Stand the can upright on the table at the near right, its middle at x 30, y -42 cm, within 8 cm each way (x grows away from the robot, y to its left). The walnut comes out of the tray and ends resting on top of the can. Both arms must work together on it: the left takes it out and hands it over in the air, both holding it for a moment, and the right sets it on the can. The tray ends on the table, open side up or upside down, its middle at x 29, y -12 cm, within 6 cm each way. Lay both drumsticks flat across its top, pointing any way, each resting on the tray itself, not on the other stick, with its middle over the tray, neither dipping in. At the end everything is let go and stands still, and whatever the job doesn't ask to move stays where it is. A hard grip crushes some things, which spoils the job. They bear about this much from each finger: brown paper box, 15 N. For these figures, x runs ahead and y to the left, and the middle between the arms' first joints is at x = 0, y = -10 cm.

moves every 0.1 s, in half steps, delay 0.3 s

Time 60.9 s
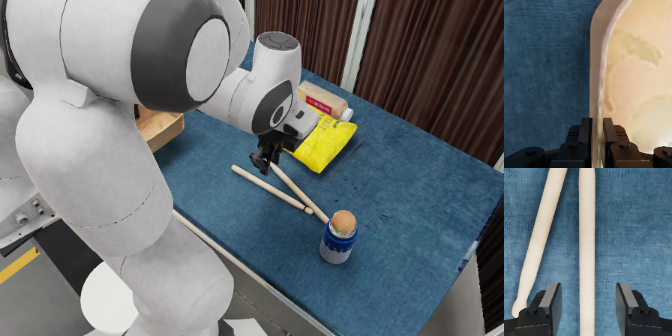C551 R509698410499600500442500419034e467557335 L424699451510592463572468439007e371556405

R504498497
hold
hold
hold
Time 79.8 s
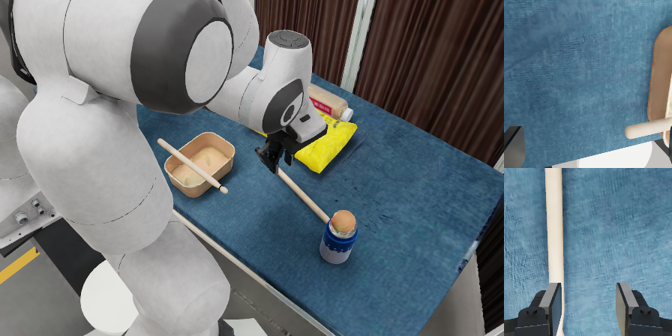C551 R516697409502600500420501440034e468557336 L440683464510592463571467438085e374556409

R530506506
R530506506501496504500
R530506506
R527506505
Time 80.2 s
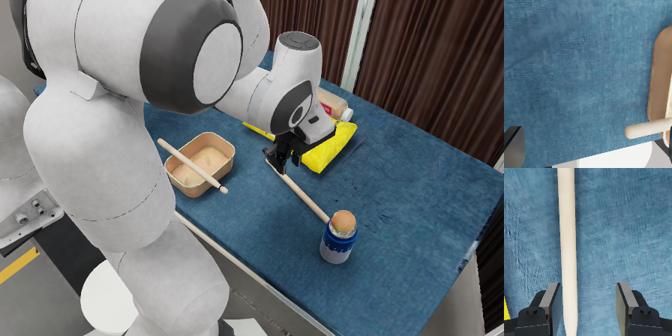C551 R519697409501600500419501442034e470557337 L440683464510592463571467438085e374556409

R522506506
R516506507
R512506508
R510504508
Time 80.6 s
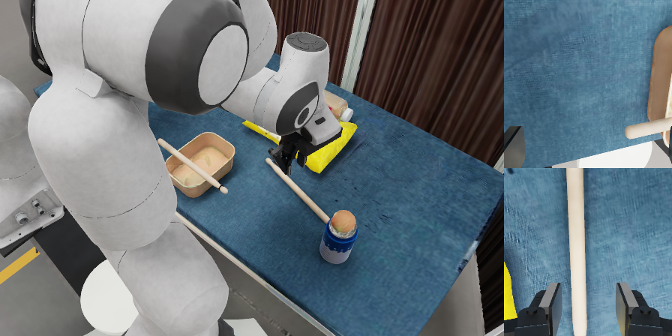C551 R522697409501600500418501442034e471557338 L440683464510592463571467438085e374556409

R509504506
R505504505
hold
hold
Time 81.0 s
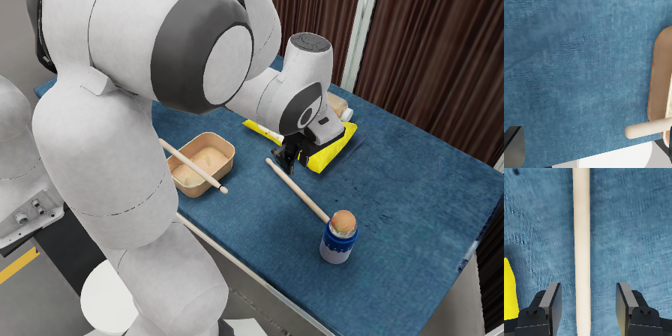C551 R523698409501600501419501441034e472558338 L440683464510592463571467438085e374556409

R496498501
R496496499
R496496499
R496496499
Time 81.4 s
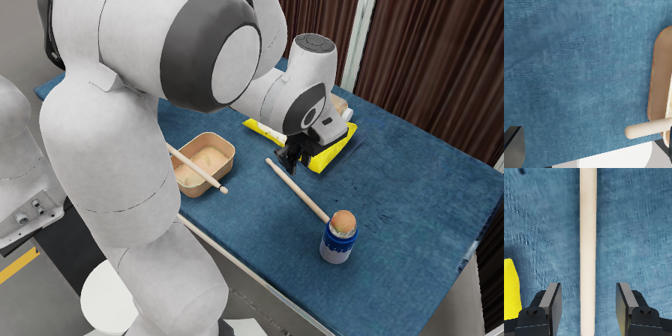C551 R525698410500600500420500440034e474558339 L440683464510592463571467438085e374556409

R498496498
R497496496
R497496496
R497496496
R497496496
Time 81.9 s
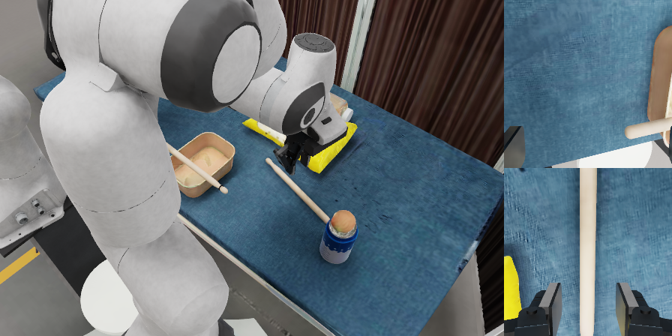C551 R524698410500600501420500440034e474558340 L440683464510592463571467438085e374556409

R497496496
R498496498
R498496498
hold
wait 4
